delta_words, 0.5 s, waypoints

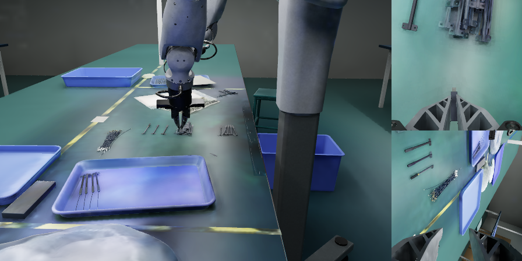R -80 185 1308, -47 41 -78, -3 -89 -45, 22. L -49 346 983, -4 95 30, 100 2 9, 4. Camera 398, 0 34 94, 100 1 0

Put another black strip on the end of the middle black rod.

R right 0 tipaway 0 open 1 L left 86 down 14 away 113 tipaway 1 cw 8 tipright 1 close 4
